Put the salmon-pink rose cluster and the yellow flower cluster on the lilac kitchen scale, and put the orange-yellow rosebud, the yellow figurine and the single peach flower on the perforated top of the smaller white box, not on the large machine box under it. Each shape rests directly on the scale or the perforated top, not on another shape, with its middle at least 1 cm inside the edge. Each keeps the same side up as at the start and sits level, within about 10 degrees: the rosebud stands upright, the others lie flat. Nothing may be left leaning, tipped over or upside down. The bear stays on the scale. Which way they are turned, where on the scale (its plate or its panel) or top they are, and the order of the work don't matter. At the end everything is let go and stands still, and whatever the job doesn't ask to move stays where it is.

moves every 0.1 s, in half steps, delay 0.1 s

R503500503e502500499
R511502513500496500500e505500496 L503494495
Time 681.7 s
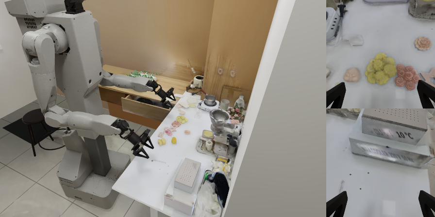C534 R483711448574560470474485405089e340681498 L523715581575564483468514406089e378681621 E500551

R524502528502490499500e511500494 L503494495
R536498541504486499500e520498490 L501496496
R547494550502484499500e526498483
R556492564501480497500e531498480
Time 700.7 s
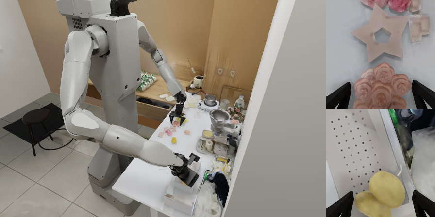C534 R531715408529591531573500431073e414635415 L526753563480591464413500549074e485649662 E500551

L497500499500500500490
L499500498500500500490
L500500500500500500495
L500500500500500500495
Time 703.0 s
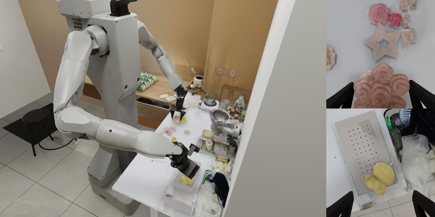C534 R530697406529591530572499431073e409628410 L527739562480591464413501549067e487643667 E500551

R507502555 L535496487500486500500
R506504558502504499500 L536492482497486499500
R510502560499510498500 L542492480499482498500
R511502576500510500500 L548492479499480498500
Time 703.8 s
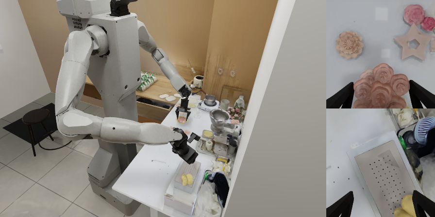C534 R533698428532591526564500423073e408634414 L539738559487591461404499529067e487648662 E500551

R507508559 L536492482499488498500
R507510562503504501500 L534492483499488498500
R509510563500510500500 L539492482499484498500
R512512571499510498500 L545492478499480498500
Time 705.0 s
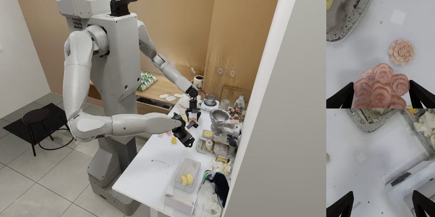C534 R535708465535591523551502414073e413645423 L559736551500592460400499497067e488657650 E500551

R523490533497506495500 L536490482497488499500
R522498545501504497500 L533492481497488499500
R516510561499508498500e535500511 L541492483499484498500
R512520575500508500500e538508518 L546494480499480498500
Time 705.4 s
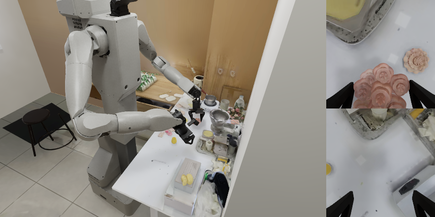C534 R538709473537591519545500411073e419642422 L566735549505591460401499487067e488660646 E500551

R514504555 L535490480499486498500
R520500549500504496500 L533492481499486498500
R517512553498510497500e527518528 L539494482499484498500
R509524573500510500500e532522534 L548494479499482498500
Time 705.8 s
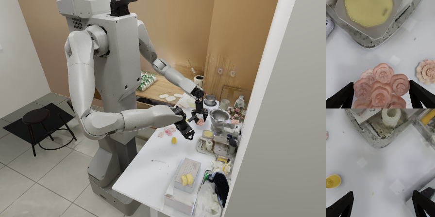C534 R541711484539591516541499409073e424645426 L573735546510592461403500476067e489663640 E500551

R503518567 L535490480497488499500
R515508557501504497500 L535490480497488499500
R515512557501510497500e531514530 L541492483499482498500
R515518569500512500500e538512533 L546494480499480498500
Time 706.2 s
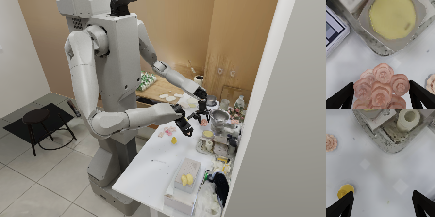C534 R541715496539591515536499407073e429649432 L580734544514592462406500466067e490666634 E500551

R507514559 L531492478497488499500
R517504556501504497500 L532492480497488499500
R516512559500508496500e534508531 L541494483499484498500
R514522567499512498500e542508535 L549494480499480498500
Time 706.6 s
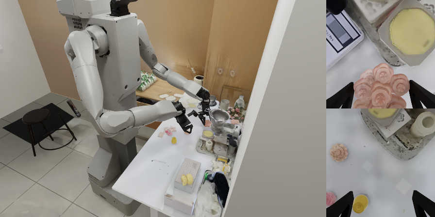C534 R543719507540591513531500405073e434652438 L586734542518591464410500456067e491668627 E500551

R506514558 L532492480497488499500
R520502554501506497500 L532494480497488499500
R517516556501508497500e537504536 L539496482500484500500e503514446
R516526566501510497500e541506542 L547496481502480499500e506514435
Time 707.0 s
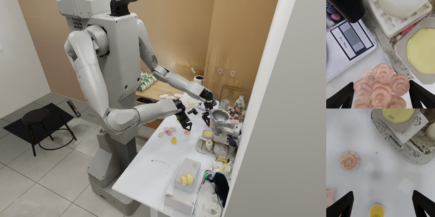C534 R544722518540591511526500403073e440654445 L593734539522591466415500447067e493670619 E500551

R507518555 L530494476499488498500
R517512549501508497500 L533494474497492499500
R513528551499510498500 L541500479497494499500
R512540556497512499500e523518559 L551500479500492500500
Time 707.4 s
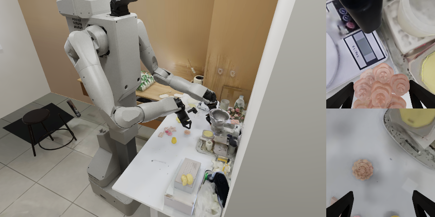C534 R546727528541591509521500402073e445655452 L600734537524591468420500439067e495672610 E500551

R502530556e521512544 L540492481
R504526540502504499500 L533496481
R512526519501506497500 L529506486
R508534505499506498500 L525514491
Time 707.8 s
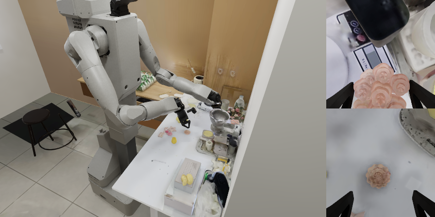C534 R546734539541591508517501401073e448659461 L608735534526591468423500437067e499670604 E500551

R505528508 L520508490
R500524514500502500500 L519502488
R504516517 L517500489
R505508511e494512520 L513498491
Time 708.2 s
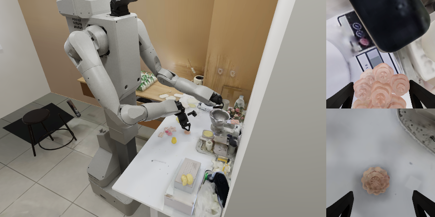C534 R547740539541591506514500401073e448660465 L610737533525591468423499437067e502669601 E500551

R504508502e492512517 L508504495
R498516501 L504510495
R497520499 L502512496e494504483
R503516501 L502512496e494504483
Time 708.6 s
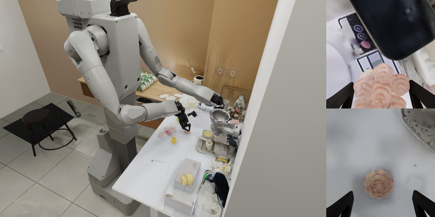C534 R547742540541591506514501401073e447662467 L611739533525592469423500437067e503669600 E500551

R504506502 L500506493
R504500502 L502502496
R503498501 L505496497
L505496497
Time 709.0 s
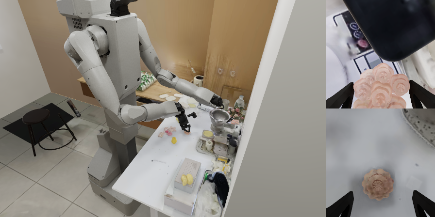C534 R547744539541591506514500401073e447662468 L611741533525592469422500437067e502670598 E500551

R503498501 L505494497
L505494497
L503496498
L503498498
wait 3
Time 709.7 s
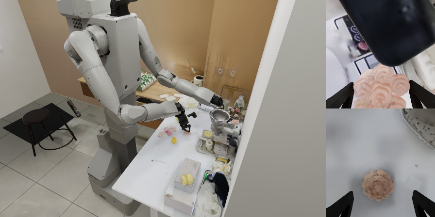C534 R547744540541591506514500401073e447662468 L611740532526591468422500437067e502669598 E500551

hold
R505516508 L492510491500506500500
R508534516 L485522481500510500500
R505540516 L488528484500510500500
R500538514 L489530490500508500500
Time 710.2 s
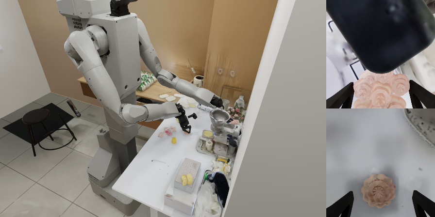C534 R549748541542591505514500401073e448662471 L610743530525591467420500440067e503669597 E500551

R500530504e489514528 L496524498
R501524497e486516523 L500518500
R493518500499502503495 L502508499500500500515
R491510504499500503495 L501502497500500500515
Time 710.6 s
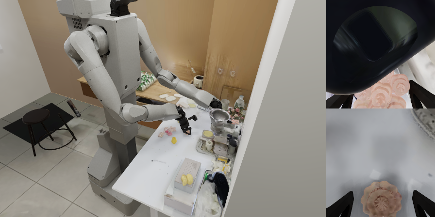C534 R550753541543590505513499401073e447664475 L609747530524591466418500442069e503669596 E500551

R498502504501500502490 L499500498502500499510
R500500500501500502490
R501500497500500500490 L496502498
R501500497500500500490
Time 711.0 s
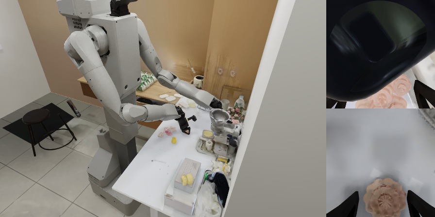C534 R549753542542590505513500401059e447665476 L610747530524591467419500442080e503669596 E500551

R499500498501500502490
R499500498500500500490
R499500498500500500490
R500500500500500500490
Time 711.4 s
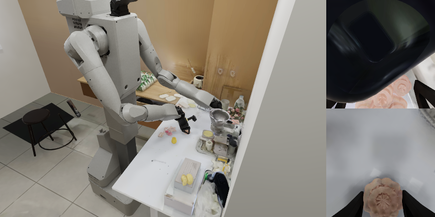C534 R549754542542591505513500401047e447665476 L610747530525591467419501442080e503669596 E500551

R500500500500500500495
R500500500500500500495
R500488500500500500495 L500486500
R500476500500500500505 L500470500
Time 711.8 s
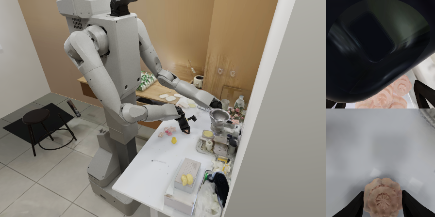C534 R549753542542591506513500401047e447665476 L610747530525591467419501442080e503669596 E500551

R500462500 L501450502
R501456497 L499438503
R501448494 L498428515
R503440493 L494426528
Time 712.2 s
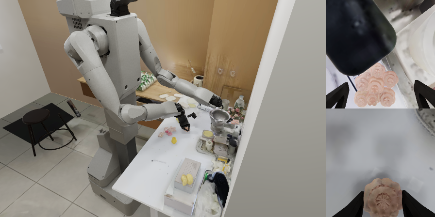C534 R548746544541591506514501401045e446665474 L608737528524591466418500442080e502670599 E500551

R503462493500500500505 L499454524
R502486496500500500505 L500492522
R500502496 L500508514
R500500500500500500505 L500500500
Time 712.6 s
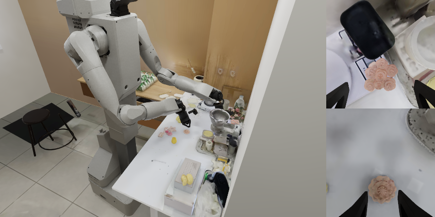C534 R549739543542590507513501401037e446664471 L609728530525591466418501443080e502669604 E500551

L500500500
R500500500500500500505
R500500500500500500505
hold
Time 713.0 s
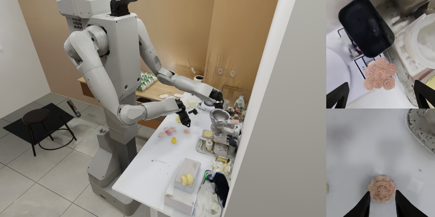C534 R549739543542590507513501401030e446664471 L608728530525591466418501442080e502669604 E500551

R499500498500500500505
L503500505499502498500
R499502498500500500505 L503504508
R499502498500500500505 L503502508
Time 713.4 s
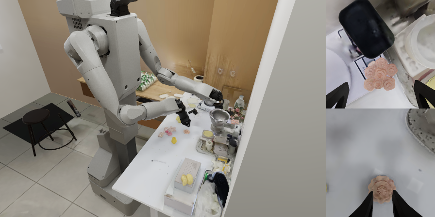C534 R549739543542590507513501401023e446664471 L609728530525591466418501443080e502669604 E500551

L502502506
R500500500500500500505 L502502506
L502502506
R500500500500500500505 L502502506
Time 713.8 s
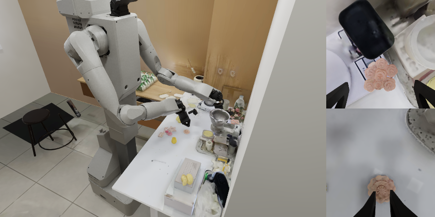C534 R549739543542590506513501401016e446664471 L609728530525590466418501443080e502669604 E500551

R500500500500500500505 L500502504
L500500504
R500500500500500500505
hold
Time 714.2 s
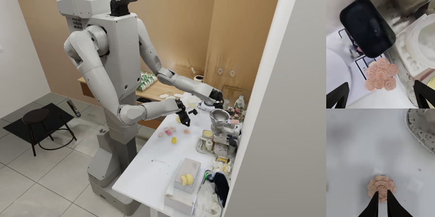C534 R549739543542590506513501401010e446664471 L609728530525591466418501443080e502669604 E500551

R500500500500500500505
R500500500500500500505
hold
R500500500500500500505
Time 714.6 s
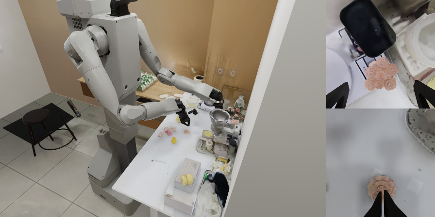C534 R549739543542590506513501401003e446664471 L609728531525591466418501443080e502669604 E500551

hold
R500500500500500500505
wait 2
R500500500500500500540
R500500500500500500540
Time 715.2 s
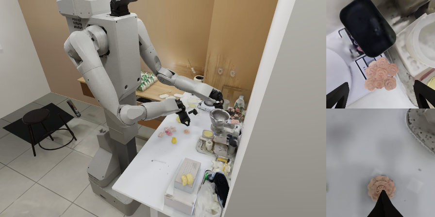C534 R549739543542590506513501401005e446664471 L609729531525591466418501443080e502669605 E500551

R500500500500500500540
R500500500500500500540
R500500500500500500530
R500500500500500500514
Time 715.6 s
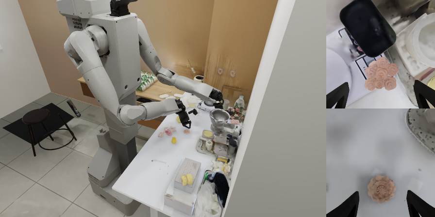C534 R549739543542590506513501401065e446664471 L609729531525591466418501443080e502669605 E500551

hold
hold
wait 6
R496526500
R491550501
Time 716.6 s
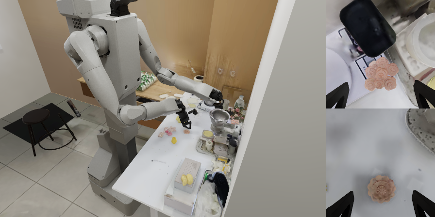C534 R549740543542590507514501401073e446664471 L609729531525591466418501443080e502669605 E500551

R490562499496500500500
R492560503
R499542510
R502526511
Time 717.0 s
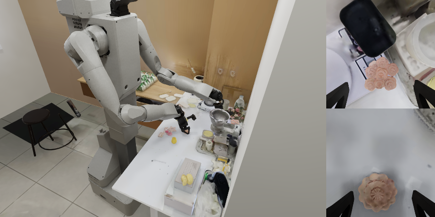C534 R547752542541591505514499401073e446665474 L609729531525591466418501443080e502669605 E500551

R503512505500500500495
R502504503500500500495
R502500503500500500490
R502498503500500500490
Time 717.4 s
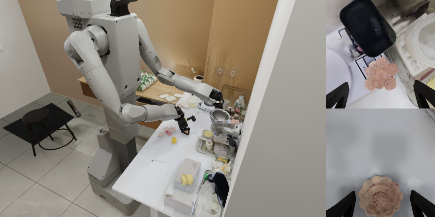C534 R547754542541591505514499401066e446665476 L609729531525591466418501443080e502669605 E500551

R502498503500500500490
R501498502502500499490
R501500502500500500490
R500500500500500500490
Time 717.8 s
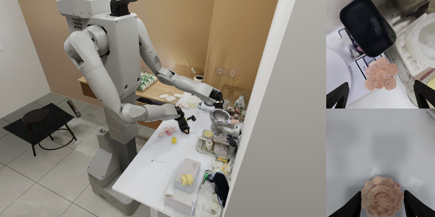C534 R547754543541591506514500401050e446665476 L609729531525591466418501443080e502669605 E500551

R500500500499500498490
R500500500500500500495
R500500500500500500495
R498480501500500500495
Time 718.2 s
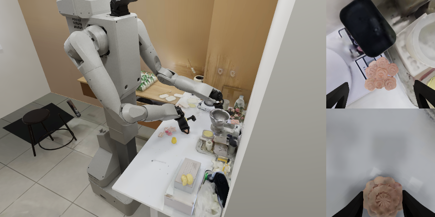C534 R547754543541591506514500401047e446665476 L609729531525591466418501443080e502669605 E500551

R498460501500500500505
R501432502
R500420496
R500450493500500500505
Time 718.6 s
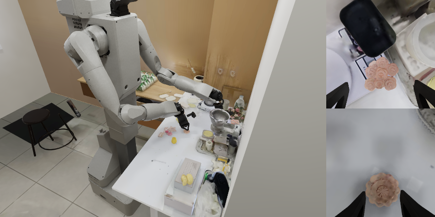C534 R547745544541591506514500401042e446665474 L609729531525591466418501443080e502669605 E500551

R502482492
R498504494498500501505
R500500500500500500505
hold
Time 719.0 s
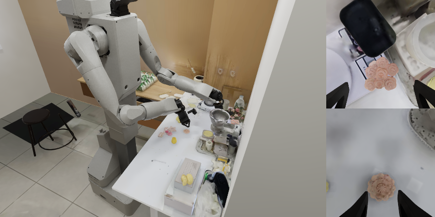C534 R548739544542590506514500401036e445664472 L609729531525591466418501443080e502669605 E500551

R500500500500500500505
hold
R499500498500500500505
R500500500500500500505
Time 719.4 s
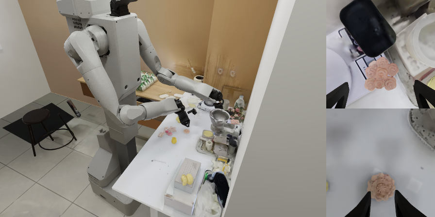C534 R548739544542590506514500401029e445664472 L609729531525591466418501443080e502669605 E500551

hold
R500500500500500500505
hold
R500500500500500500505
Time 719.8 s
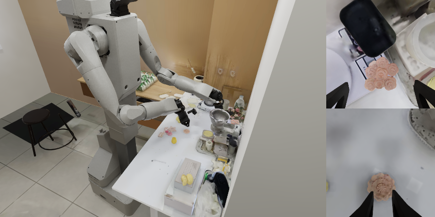C534 R548739544542590506514500401022e445664472 L609729531525591466418501443080e502669605 E500551

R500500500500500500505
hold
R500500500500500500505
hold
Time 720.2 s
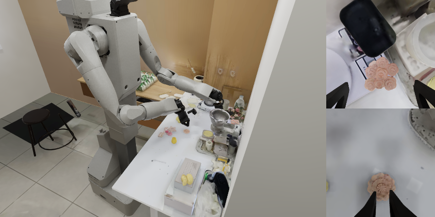C534 R548739544542590506514500401015e445664472 L609729531525591466418501443080e502669605 E500551

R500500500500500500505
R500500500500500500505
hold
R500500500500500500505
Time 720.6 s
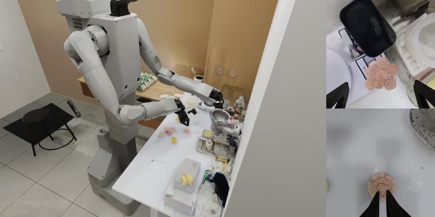C534 R548739544542590506514500401008e445664472 L609729531525591466418501443080e502669605 E500551

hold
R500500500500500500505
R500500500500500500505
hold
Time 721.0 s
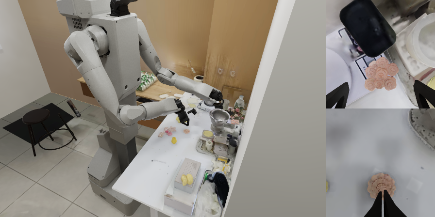C534 R548739544542590506514500401001e445664472 L609729531525591466418501443080e502669605 E500551

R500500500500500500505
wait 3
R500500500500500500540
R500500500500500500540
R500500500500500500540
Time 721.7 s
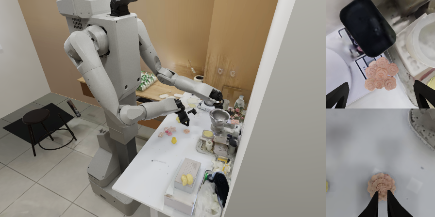C534 R548739544542590506514500401021e445664472 L609729531525591466418501443081e502669605 E500551

R500500500500500500540
R500500500500500500530
R500500500500500500514
hold
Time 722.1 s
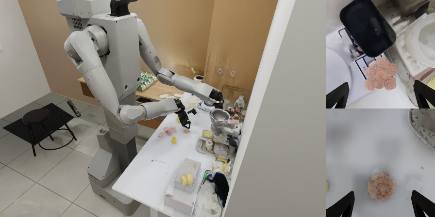C534 R548739544542590506514500401072e445664472 L609729531525591466418501443081e502669605 E500551

hold
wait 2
R499520503
R499538506
R499538503
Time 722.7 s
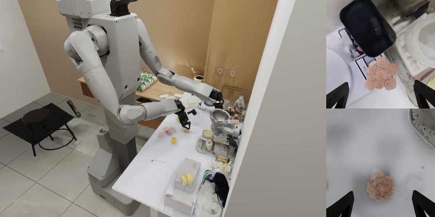C534 R548742543542591506514500401073e445664472 L609729531525591466418501443081e502669605 E500551

R500528507
R503524508
R503520508
R500518504
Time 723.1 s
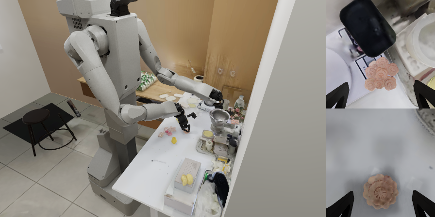C534 R547748544542591506514500401073e446665474 L609729531525591466418501443081e502669605 E500551

R499514503
R501514502
R500514504
R500516504
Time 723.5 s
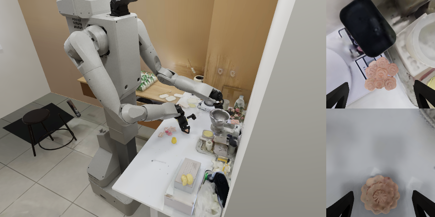C534 R547751543542591505513500401073e446665475 L609729531525591466418501443081e502669605 E500551

R500510507
R502504506
R500500504
R502498503
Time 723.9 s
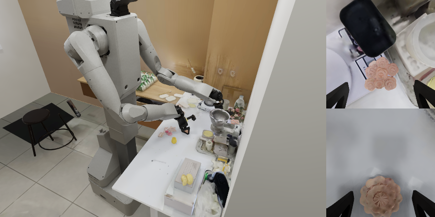C534 R547753544541591505513500401073e446665476 L609729531525591466418501443081e502669605 E500551

hold
hold
R499502506
R500506507
R499508506
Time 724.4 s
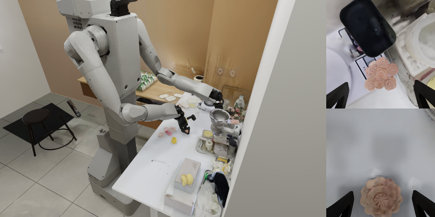C534 R548753544542591505513500401073e446665477 L609729531525591466418501443081e502669605 E500551

R499508503
R500504500
hold
hold
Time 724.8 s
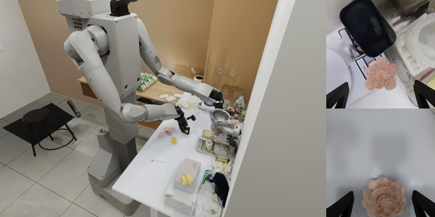C534 R547754545542591506514500401073e447665477 L609729531525591466418501443081e502669605 E500551

hold
R500502500
hold
R500502500500500500495
R500502500500500500495
R500502500500500500495
R499502498498500501495
R499502498498500501495
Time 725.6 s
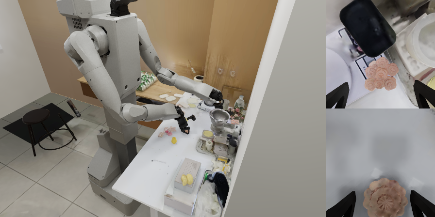C534 R548754545542591506514500401066e447665478 L609729531525591466418501443081e502669605 E500551

R499502498500500500495
R500502496500500500495
R499500498500500500495
R500500500500500500495
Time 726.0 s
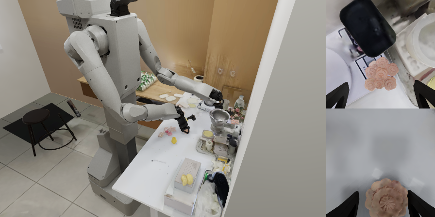C534 R548754546542591506514501401059e447665478 L609729531525591466418501443081e502669605 E500551

R499500498500500500495
R500500500500500500495
R500500500500500500495
R500500500500500500495
